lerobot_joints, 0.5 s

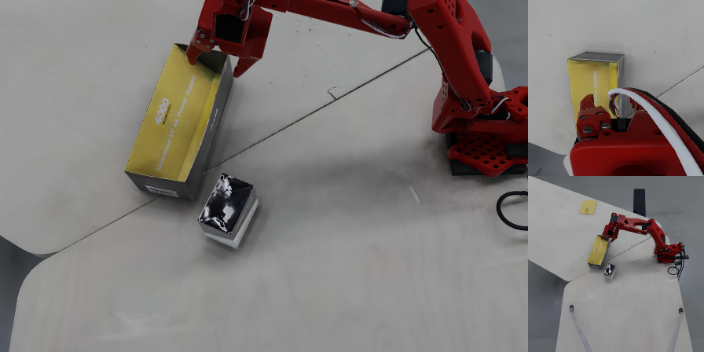R joints 10 35 -48 90 0, 283 -53 85, 20 -3 -98, -95 22 -20, 39. Camera 212 262 527, 5 -38 -92, -100 0 -5
{"j1.pos": 10.2, "j2.pos": 35.4, "j3.pos": -47.5, "j4.pos": 90.3, "j5.pos": -0.2, "grip.pos": 34}

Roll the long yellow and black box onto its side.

{"j1.pos": 10.2, "j2.pos": 42.9, "j3.pos": -46.7, "j4.pos": 83.4, "j5.pos": -0.2, "grip.pos": 33}
